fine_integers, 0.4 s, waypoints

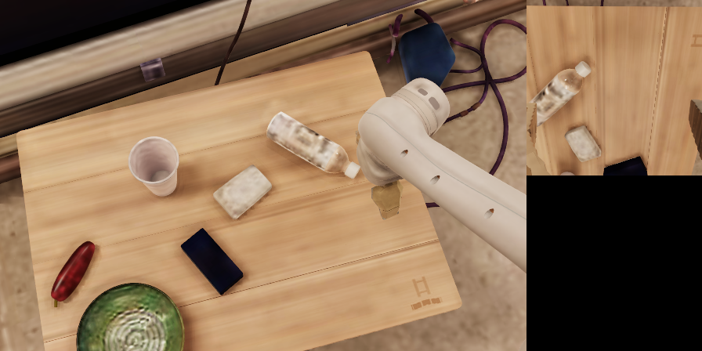R 526 -279 211, 5 -7 -100, -100 2 -5, 165. Camera 161 31 1325, 35 -11 -93, -29 -96 0
52624,-27917,21097,21887,-22363,1319,16453

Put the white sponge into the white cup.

60770,-17508,12741,25712,-19926,-4188,11459
